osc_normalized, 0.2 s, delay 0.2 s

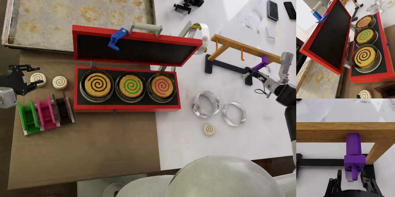R 526 -639 118, 73 -19 -66, -25 -97 -1, 41. L 439 339 212, 49 -74 -47, -80 -17 -57, 34. Camera 153 203 864, 29 -31 -91, -11 -95 29

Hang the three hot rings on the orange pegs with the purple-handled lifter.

[0.000, 0.000, 0.000, 0.000, 0.000, 0.000, -0.06, 0.000, 0.000, 0.000, 0.000, 0.000, 0.000, 0.02]
